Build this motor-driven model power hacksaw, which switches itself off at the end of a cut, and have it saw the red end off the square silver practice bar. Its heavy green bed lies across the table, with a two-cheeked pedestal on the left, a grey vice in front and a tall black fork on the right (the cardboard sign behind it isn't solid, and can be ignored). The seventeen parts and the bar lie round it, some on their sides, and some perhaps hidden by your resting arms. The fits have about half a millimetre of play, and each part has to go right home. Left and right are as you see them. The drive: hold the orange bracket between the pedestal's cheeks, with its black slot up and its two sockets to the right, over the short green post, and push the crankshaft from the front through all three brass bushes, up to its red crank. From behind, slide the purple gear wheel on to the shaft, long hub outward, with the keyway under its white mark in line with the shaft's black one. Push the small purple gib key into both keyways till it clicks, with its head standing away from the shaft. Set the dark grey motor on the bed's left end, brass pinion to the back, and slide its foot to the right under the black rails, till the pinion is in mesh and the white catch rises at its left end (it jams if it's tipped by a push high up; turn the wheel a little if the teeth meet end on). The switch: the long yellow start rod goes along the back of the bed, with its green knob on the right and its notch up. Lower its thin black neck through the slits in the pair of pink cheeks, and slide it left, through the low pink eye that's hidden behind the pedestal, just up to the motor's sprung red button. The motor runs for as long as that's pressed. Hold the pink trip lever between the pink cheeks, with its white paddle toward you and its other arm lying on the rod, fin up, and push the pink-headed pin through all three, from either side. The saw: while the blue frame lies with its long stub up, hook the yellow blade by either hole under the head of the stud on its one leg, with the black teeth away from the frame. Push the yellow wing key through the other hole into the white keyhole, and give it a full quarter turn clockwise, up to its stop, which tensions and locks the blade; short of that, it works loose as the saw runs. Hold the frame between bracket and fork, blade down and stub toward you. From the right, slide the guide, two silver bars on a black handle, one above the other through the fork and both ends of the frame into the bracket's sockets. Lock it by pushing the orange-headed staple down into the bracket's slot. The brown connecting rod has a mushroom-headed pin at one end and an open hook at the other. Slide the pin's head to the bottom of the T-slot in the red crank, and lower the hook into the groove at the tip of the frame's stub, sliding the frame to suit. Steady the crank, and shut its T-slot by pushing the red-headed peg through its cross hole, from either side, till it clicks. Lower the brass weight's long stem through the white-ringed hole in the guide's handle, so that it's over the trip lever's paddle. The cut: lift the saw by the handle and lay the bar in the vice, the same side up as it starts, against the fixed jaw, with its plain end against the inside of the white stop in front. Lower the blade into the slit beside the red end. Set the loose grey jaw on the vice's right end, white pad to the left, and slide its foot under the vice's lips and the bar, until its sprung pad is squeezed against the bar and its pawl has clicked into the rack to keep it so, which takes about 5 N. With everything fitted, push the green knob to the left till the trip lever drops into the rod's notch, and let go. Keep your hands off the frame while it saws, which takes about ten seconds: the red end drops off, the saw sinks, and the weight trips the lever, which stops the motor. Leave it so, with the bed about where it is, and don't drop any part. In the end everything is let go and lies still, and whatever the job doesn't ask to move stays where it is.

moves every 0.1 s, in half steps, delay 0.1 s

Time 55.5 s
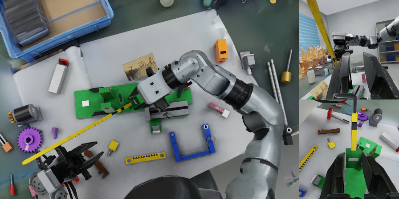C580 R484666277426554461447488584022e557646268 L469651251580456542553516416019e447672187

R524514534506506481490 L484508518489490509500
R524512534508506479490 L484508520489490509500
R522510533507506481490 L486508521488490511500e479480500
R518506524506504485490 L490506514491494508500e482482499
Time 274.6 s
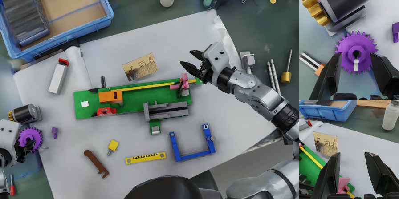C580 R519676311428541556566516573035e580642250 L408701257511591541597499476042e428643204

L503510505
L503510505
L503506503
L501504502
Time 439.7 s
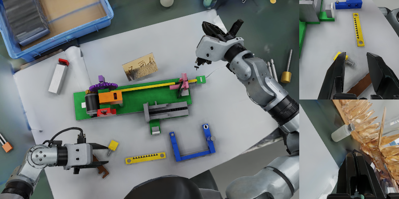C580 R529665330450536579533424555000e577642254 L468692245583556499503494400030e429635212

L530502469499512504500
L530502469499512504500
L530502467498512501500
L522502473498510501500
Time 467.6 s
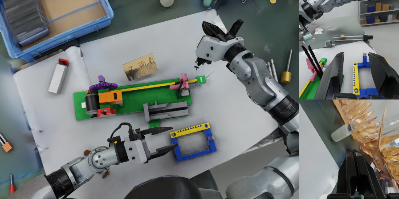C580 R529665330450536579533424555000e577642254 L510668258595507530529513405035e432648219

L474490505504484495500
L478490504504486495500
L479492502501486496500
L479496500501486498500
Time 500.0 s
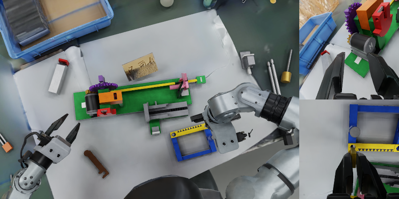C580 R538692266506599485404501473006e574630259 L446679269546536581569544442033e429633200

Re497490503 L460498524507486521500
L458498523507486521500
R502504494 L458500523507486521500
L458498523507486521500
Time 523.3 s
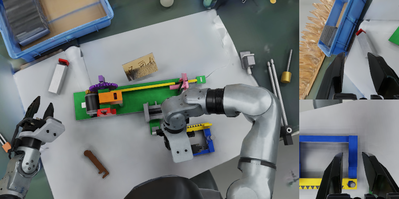C580 R515701249510587452402501481027e550638272 L427680282509537592556575464033e428635204

R502512492
R502512492
R502512492
R502510494
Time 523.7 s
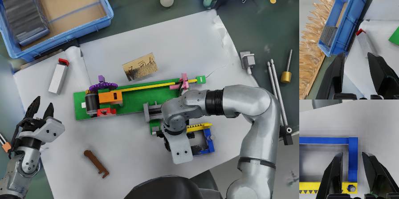C580 R515702249510587451402501481027e550639272 L427680282509537592556575464033e428635204

R502510492
R502510492
R504510493
R504510495
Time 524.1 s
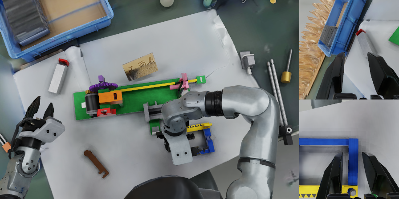C580 R515703248510587452402501481027e550640271 L427680282509537592556575464033e428635204

R502510492
R502510492
R502510494
R502508494
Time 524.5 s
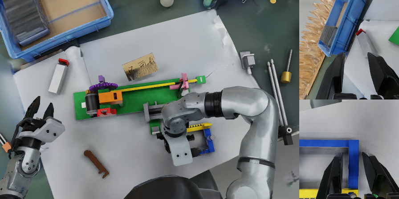C580 R515705247510587452402501481027e550640271 L427680282509537592556575464033e428635204

R502506494
R503504497
R503502497
R503502497
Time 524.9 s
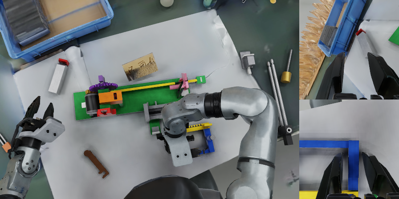C580 R515705247510587452402501480027e550641271 L427680282509537592556575464033e428635204

R503502497
R503502497
R503502497
R502504499
R502504499
R502504499
R503502497
R503502497
R503502497
R503502497
R503502497
R503502497
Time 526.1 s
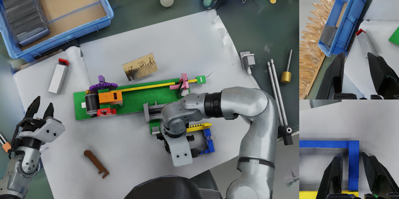C580 R515705247510587452402501481027e550641271 L427680282509537592556575464033e428635204

hold
hold
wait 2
R500500500500498500473
R500500500500498500473
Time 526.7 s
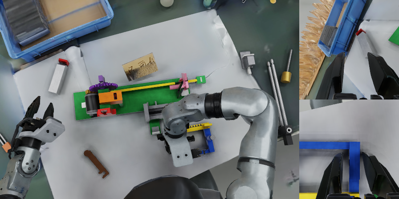C580 R515705247510587451402501481021e550641271 L427680282509537592556575464033e428635204

R500500500500500500486
R500500500500500500487
R500500500500500500487
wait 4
R500480500
R500460500
R498424499
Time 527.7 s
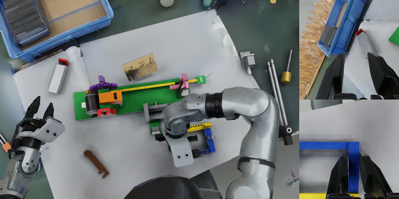C580 R516704247510587451402501480014e551639271 L427680282509537592556575464033e428635204

R492400498
R493426496
R494464492
R495490494
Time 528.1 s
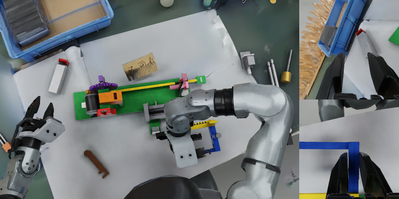C580 R516691247510587452402501480014e553632271 L427680282509537592556575464033e428635204

R496492501
R496494501
R495494503
R493494502
R493494502
R495494503
R495494503
R493494502
R493494502
R493494502
R495494503
R495494503
R496496501
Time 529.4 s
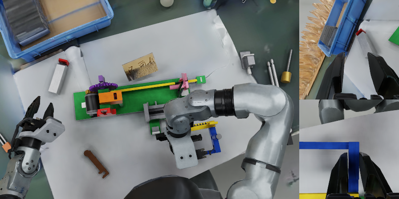C580 R516691246510586451402501480014e553632271 L427680282509537592556575464033e428635204

R496496501
R495496503
R495496503
R495496503
R496496501
R496496501
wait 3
R487496501501502504490e498500501
R462490502504508514490e493500502
R424478503507516527490e491502504
R388460507509526542490e486504504
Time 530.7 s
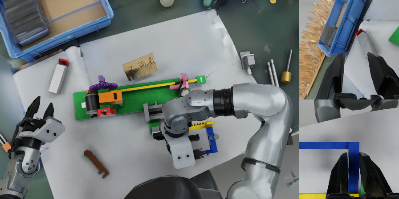C580 R512690247505588452401497483014e552632272 L427680282509537592556575464033e428635204

R361440512509534555490e484506504
R348416515506540564490e482506503
R344392520505544570490e482508503
R353372526502546573490e482508503
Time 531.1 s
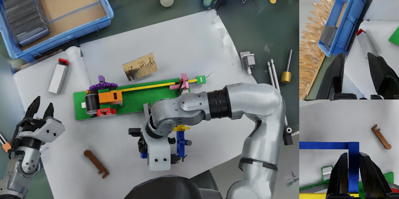C580 R488679248468586459406466501014e549632272 L427680282509537592556575464033e428635204

R372360532499546575490e483508501
R396356535498544570490e487508502
R421366536497538562490e487506501
R447386533496532551490e489506501
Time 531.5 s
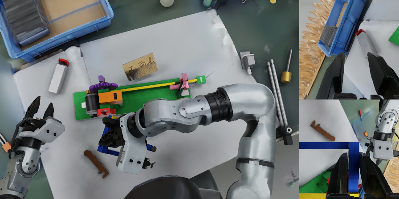C580 R467657252428564472430432522014e546634273 L427680282509537592556575464033e428635204

R469422527498522535490e496504501
R485456516501512519490e498502499
R491478510501506511490
R493486509502504507490
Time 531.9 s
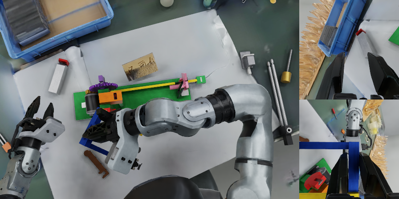C580 R462646255416551479445422531014e545634273 L427680282509537592556575464033e428635204

R496488507502502507490
R496490507500502506490
R496490507500502506490
R496488507503502505490
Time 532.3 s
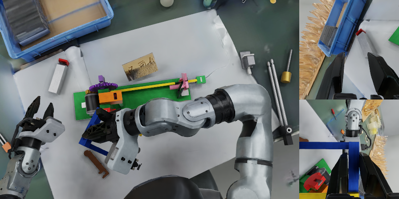C580 R462646255416550479446422531014e545634273 L427680282509537592556575464033e428635204

R496488507503502505490
R496490507503504505490
R496490507503502505490
R496488507503504505490
R496488505502502507490
R496488507502502507490
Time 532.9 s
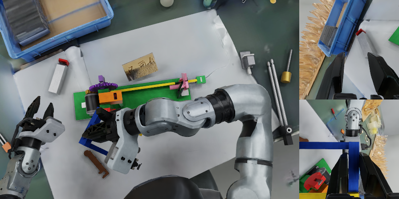C580 R462646255416551480446422531014e545634273 L427680282509537592556575464033e428635204

R494488505502502507490
R496488507503502505490
R496490507503502505490
R496488507503502505490
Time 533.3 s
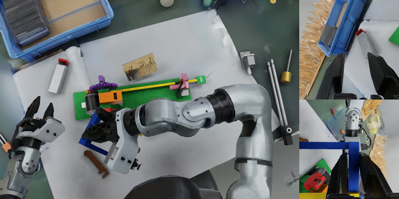C580 R462646255416550479446422531014e545635273 L427680282509537592556575464033e428635204

R496488505503502505490
R496490507503502505490
R496488507503502505490
R496488507503502505490
R496488507503502505490
R496488505502502507490
R496488505502502507490
R496488505502502507490
R496488507503502505490
R496488507503502505490
R496492505
R493490509502504507490e500502500
